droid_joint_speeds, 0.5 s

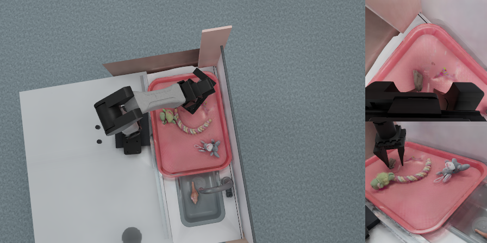R joints 19 89 45 -35 -7 -26, 229 82 27, 15 18 -97, 72 -69 -2, 47. Camera 203 -109 1168, 0 11 -99, 100 -8 0

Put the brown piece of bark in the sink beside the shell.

[0.09, -0.33, -0.24, 0.34, -0.16, 0.11, 0.35]
